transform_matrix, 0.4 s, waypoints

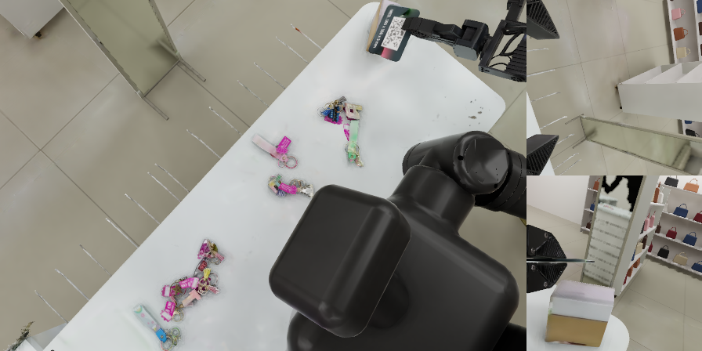R 177 -558 162, 91 7 -40, -36 -35 -87, 3. L 374 438 252, 75 -31 -58, -39 -92 -1, 103. Camera 161 29 1007, 10 -13 -99, -81 -59 0
right matrix: 0.197 -0.358 0.913 0.177 -0.936 -0.345 0.067 -0.558 0.291 -0.868 -0.403 0.162; gripper: 0.003
left matrix: 0.529 -0.395 0.751 0.374 -0.241 -0.919 -0.313 0.438 0.813 -0.015 -0.581 0.252; gripper: 0.103

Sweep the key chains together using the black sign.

right matrix: 0.434 -0.456 0.777 0.174 -0.820 -0.557 0.131 -0.530 0.373 -0.694 -0.616 0.180; gripper: 0.000
